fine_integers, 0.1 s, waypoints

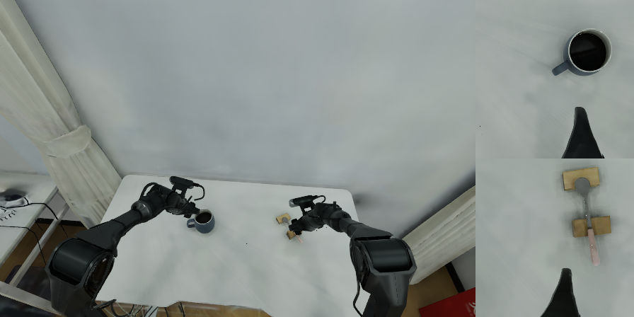R 391 -235 177, 27 12 -96, 36 -93 -1, 62. L 389 201 260, 36 -8 -93, -24 -97 -1, 45. Camera -54 -18 1036, 67 4 -74, 6 -100 0
39109,-23483,17718,-29941,-5473,-4384,6241,38880,20085,25973,30273,-3753,5844,4543

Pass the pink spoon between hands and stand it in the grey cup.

41573,-22981,15814,-30095,-6178,-3334,6180,40786,18335,25193,30218,-4269,5222,4572
